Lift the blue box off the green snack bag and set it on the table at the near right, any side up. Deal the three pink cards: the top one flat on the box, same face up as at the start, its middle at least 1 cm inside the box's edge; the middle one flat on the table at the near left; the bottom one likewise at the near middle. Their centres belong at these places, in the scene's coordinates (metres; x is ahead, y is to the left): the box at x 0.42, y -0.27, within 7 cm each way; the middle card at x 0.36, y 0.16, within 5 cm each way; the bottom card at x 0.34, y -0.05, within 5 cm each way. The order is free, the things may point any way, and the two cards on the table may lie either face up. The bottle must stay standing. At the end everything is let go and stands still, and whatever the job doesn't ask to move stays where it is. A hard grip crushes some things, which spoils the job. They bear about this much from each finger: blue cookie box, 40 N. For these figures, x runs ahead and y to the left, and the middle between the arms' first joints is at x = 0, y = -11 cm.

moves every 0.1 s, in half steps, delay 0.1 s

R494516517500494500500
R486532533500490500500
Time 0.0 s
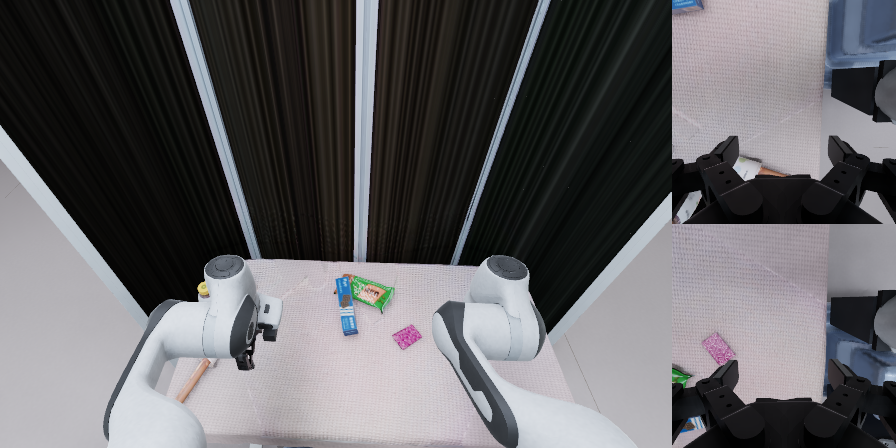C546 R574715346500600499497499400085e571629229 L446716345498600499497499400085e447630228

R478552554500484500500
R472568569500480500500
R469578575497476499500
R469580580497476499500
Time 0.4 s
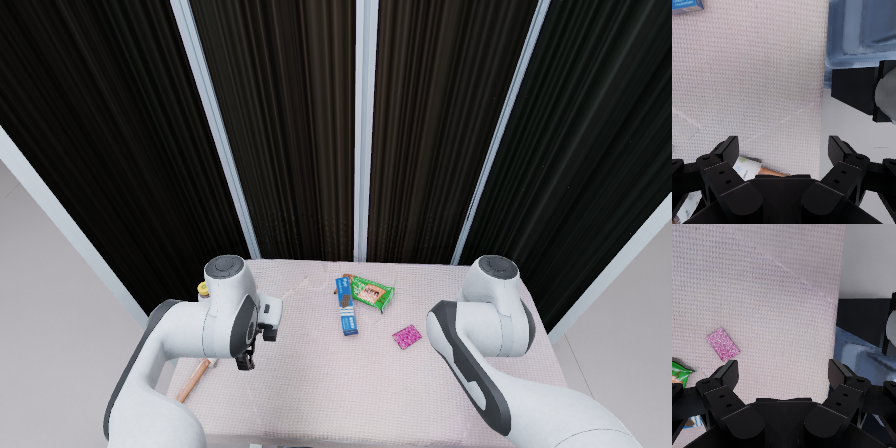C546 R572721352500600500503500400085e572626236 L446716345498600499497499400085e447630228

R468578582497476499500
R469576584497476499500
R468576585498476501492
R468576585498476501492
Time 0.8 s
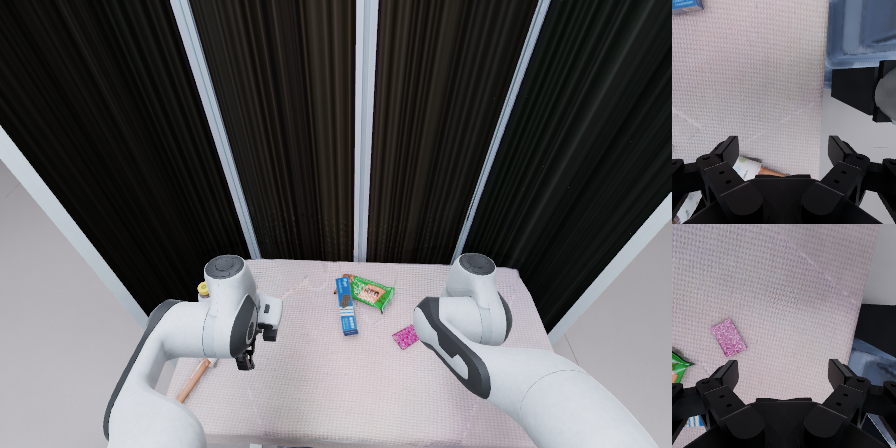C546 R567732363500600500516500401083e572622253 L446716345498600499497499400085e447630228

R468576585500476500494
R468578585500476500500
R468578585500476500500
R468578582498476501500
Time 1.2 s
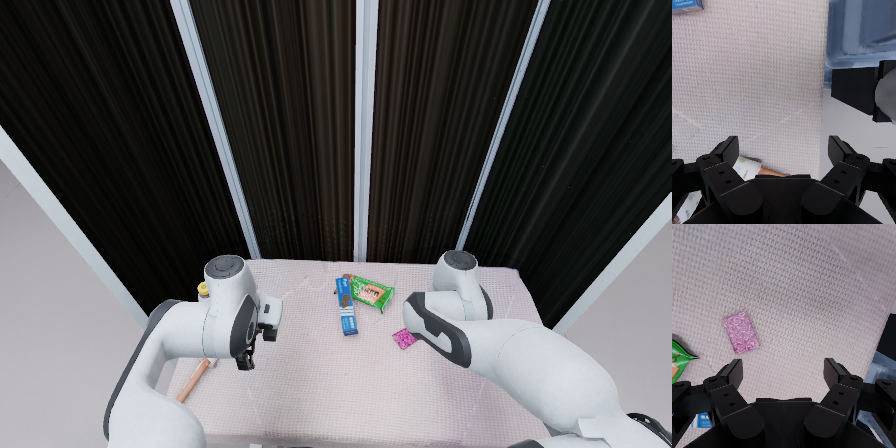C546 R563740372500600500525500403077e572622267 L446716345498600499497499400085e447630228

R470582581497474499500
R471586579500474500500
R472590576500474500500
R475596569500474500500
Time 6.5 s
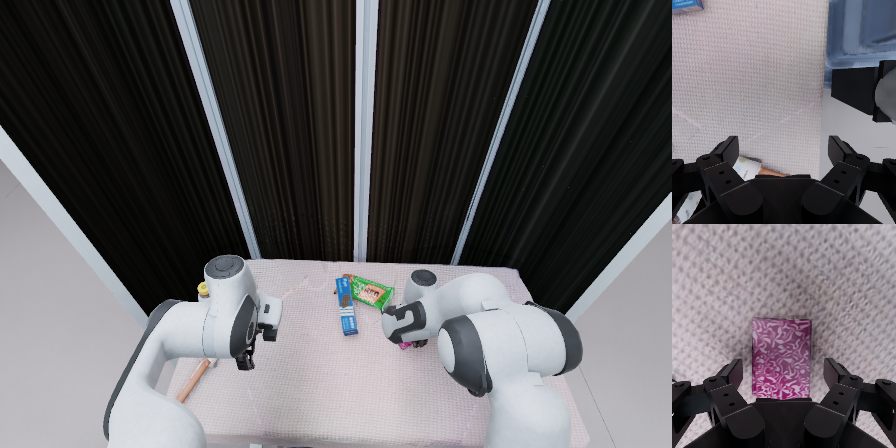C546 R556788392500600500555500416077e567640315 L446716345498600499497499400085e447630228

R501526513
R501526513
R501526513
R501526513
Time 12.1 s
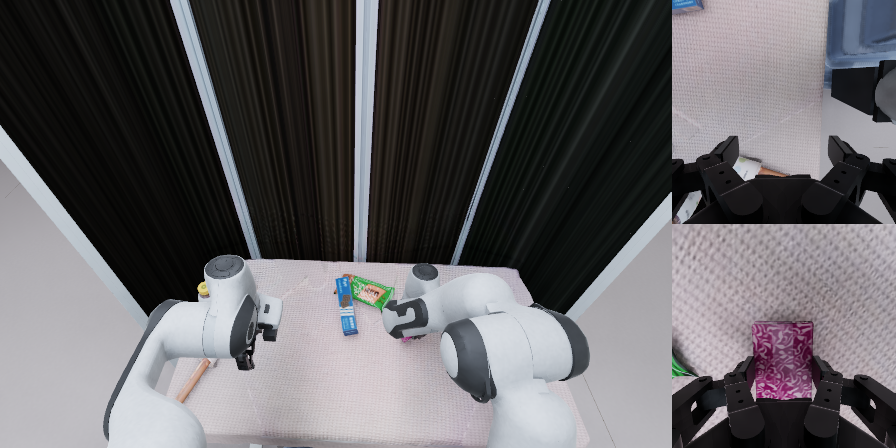C546 R556780396500600502555502417053e568638312 L446716345498600499497499400085e447630228

R498464476
R499482473494500501500
R499488473494500501500
R500488475494502501500
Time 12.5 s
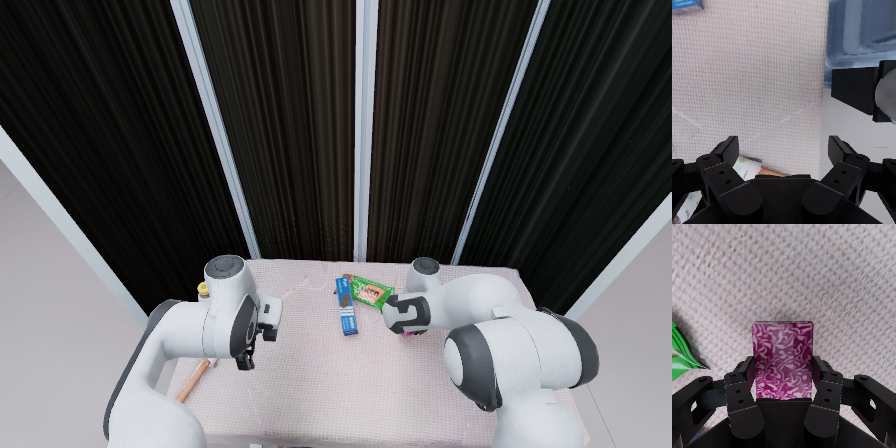C546 R556775395501600502556501417053e568635308 L446716345498600499497499400085e447630228

R500486479
R499484487
R501488493
R500494496
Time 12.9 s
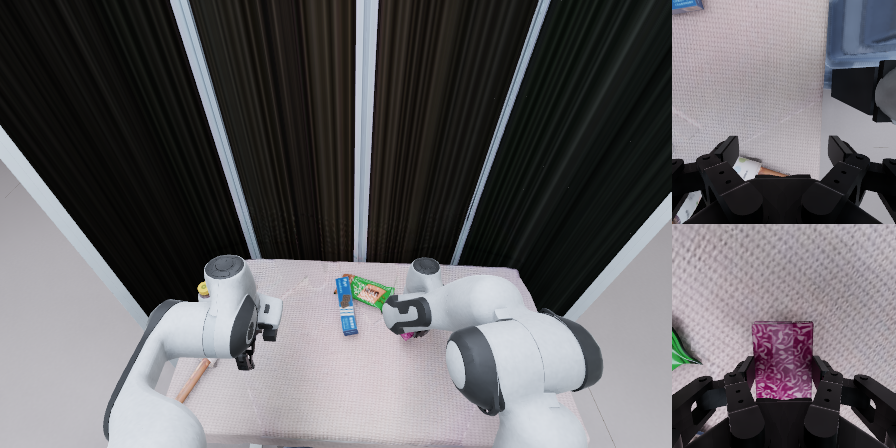C546 R556774393501600500555500417053e568634307 L446716345498600499497499400085e447630228

hold
hold
R499504503
R498504504
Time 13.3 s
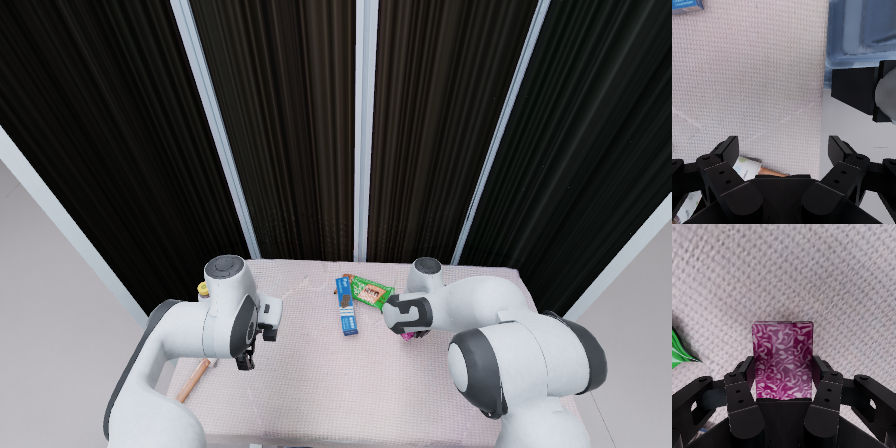C546 R556773392500600500555500416053e568633306 L446716345498600499497499400085e447630228

R498504505
R498504505
R500504504
R500504504
R500504504
R500504504
R500504504
R500504504
R500502504
R498502505
R498500505
R500500504
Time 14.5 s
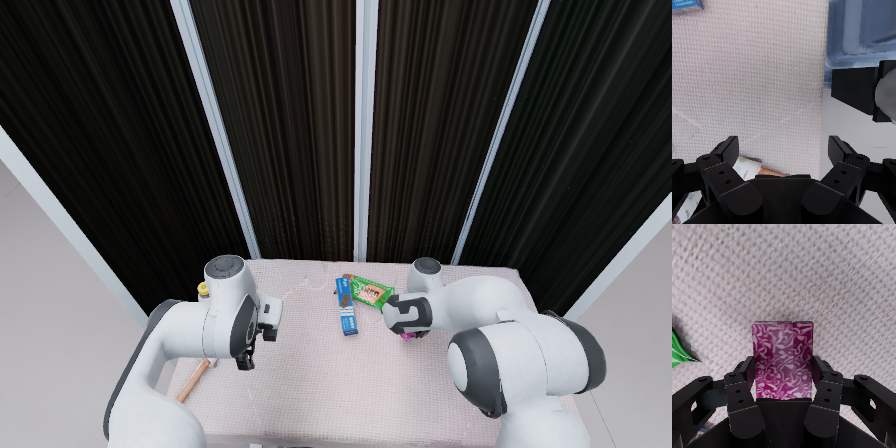C546 R556774392500600500555500416053e568634306 L446716345498600499497499400085e447630228

hold
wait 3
R479498484500506500500
R456498467500512500500
R435496450500518500500
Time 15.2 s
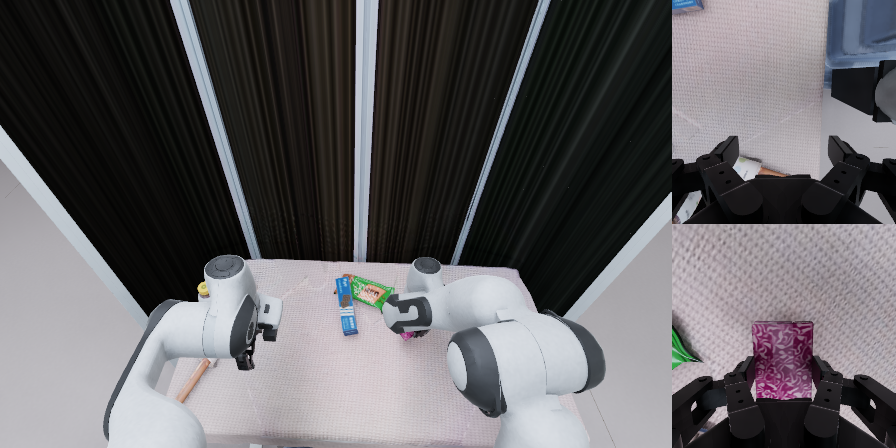C546 R555774393500600500554500416053e568634306 L446716345498600499497499400085e447630228

R418494436500524500500
R413490427502528499500
R438484439502522499500
R442482439503524498500
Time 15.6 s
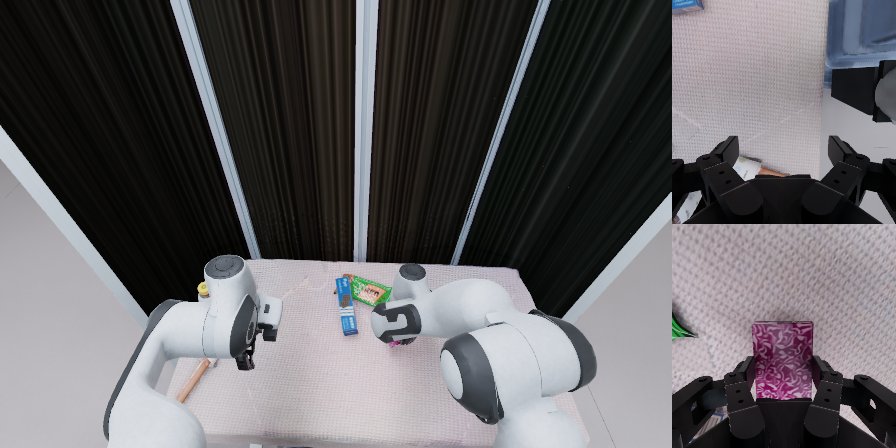C546 R544775386500600498547499412053e565633305 L446716345498600499497499400085e447630228

R443482436503526498500
R436486431503530498500
R448486440504524500500
R445490439504522500500
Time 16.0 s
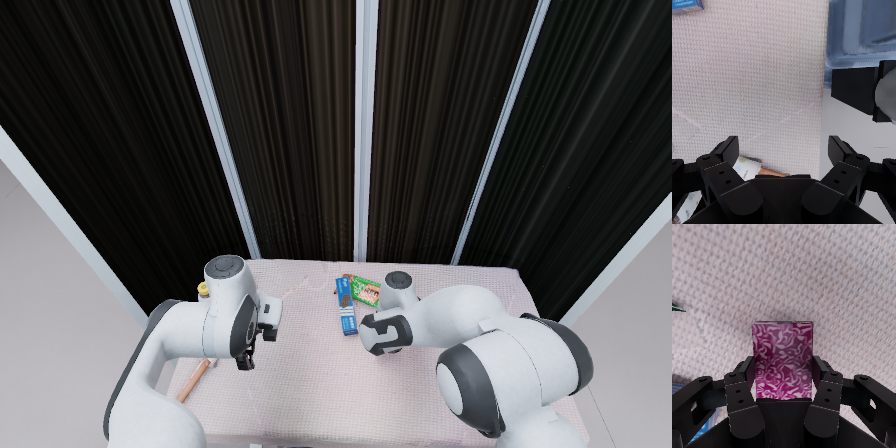C546 R535775379500600498537499407053e562632301 L446716345498600499497499400085e447630228

R443490436503522498500
R436492431503524498500
R449492442503518498500
R446496441503518498500
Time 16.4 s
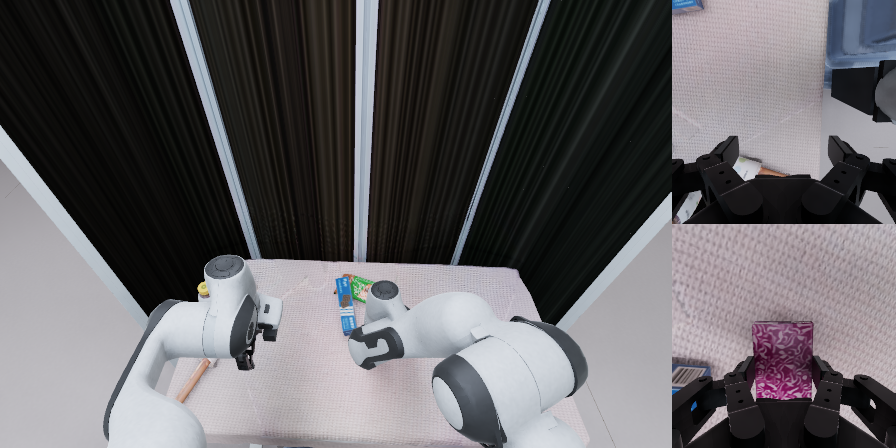C546 R525775372500600498528499404053e559631299 L446716345498600499497499400085e447630228

R446500441503520498500
R440502435503522498500
R453500446503516498500
R451508445503520498500
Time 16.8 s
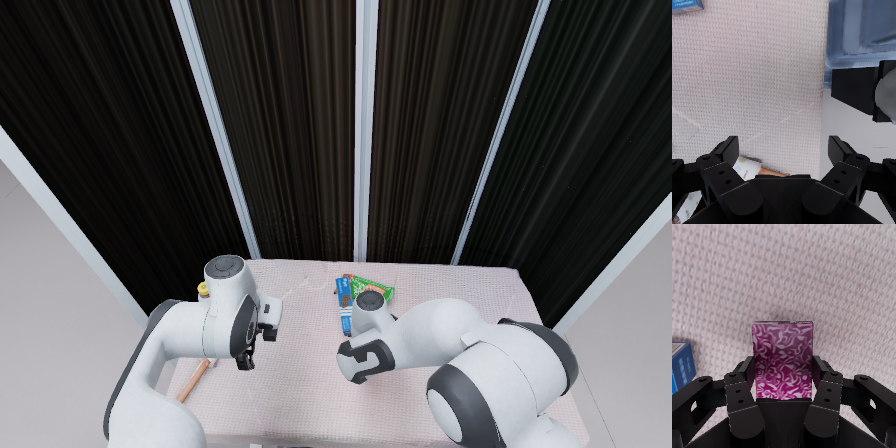C546 R514777364499600498519498402053e556630297 L446716345498600499497499400085e447630228

R449514446503524498500
R445520444503526498500
R454520450503520498500
R464530461503516498500
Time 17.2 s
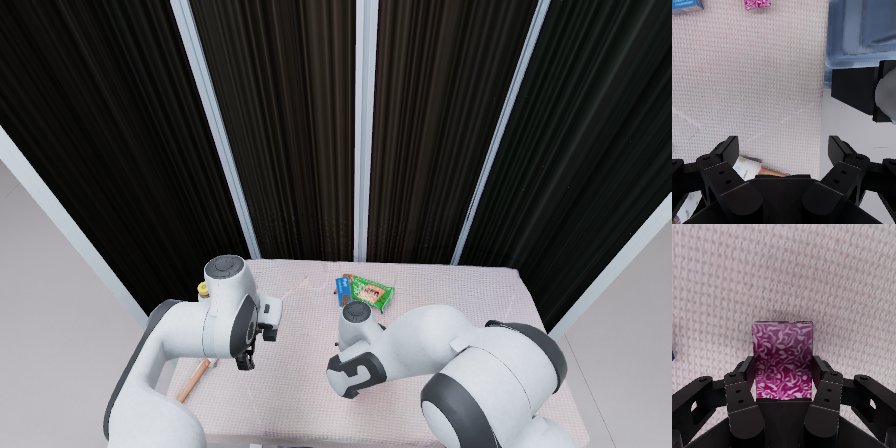C546 R507778358499600498510498400053e553631296 L446716345498600499497499400085e447630228

R477536472505512497500
R485540478505510497500
R490538483503508498500
R494534485502508496500
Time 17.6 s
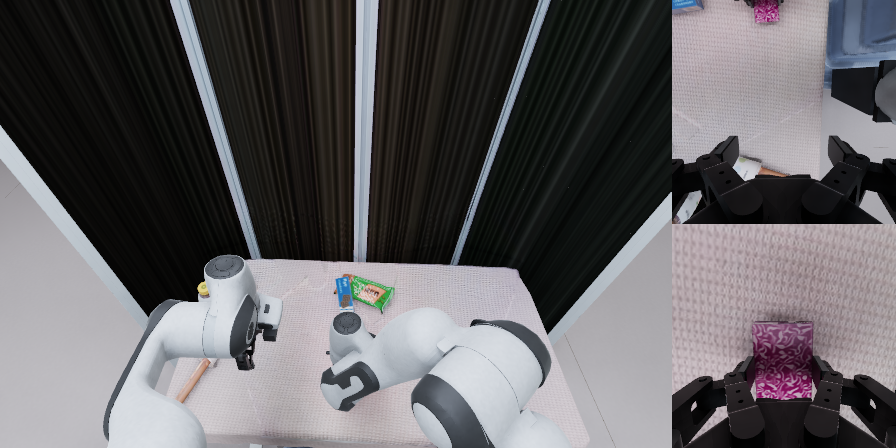C546 R502783353499600499504499400053e550633298 L446716345498600499497499400085e447630228

R496526489502506496500
R496522493505506497500
R494518497505504497500
R494518497505504497500
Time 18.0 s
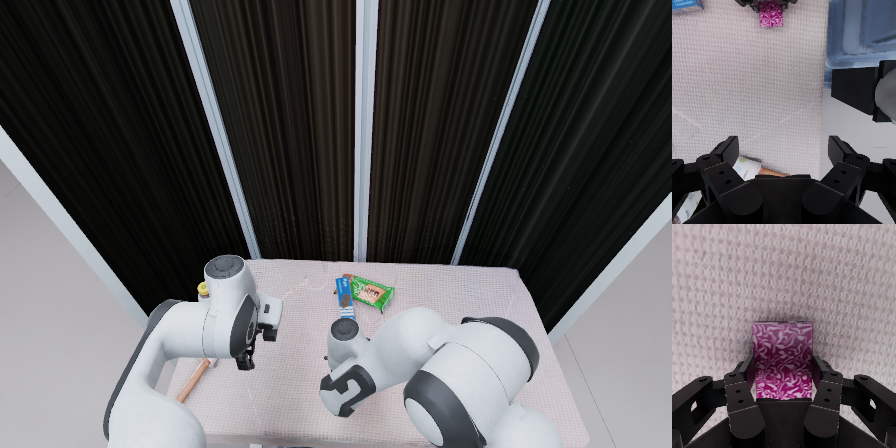C546 R501786351499600498501498400053e548634300 L446716345498600499497499400085e447630228

R494518497503504498500
R496514498
R498510501
R499506503
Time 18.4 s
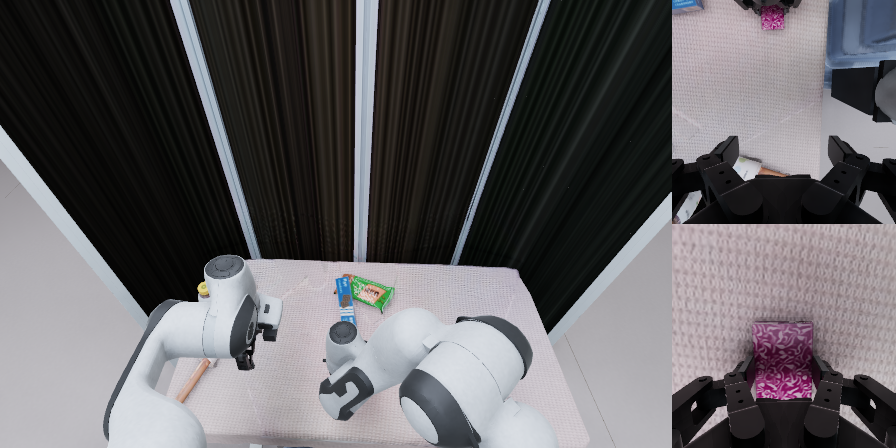C546 R500788350499600498500498400053e547635301 L446716345498600499497499400085e447630228

hold
hold
hold
hold
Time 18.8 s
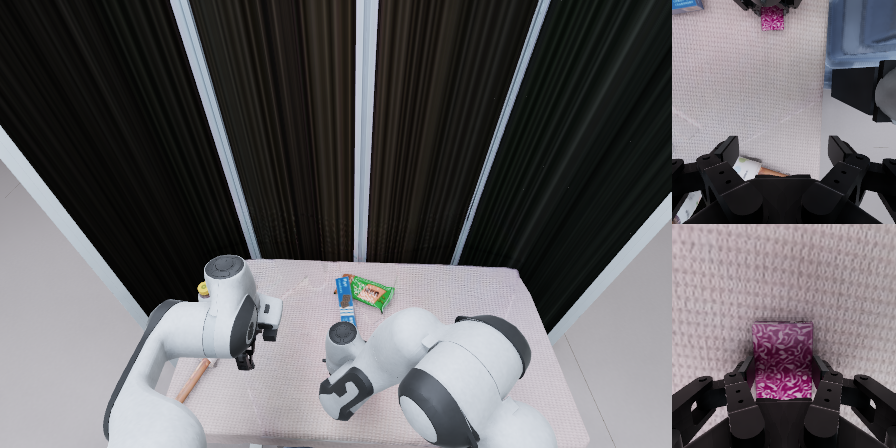C546 R500789351499600499500499400053e546636301 L446716345498600499497499400085e447630228

hold
hold
hold
hold
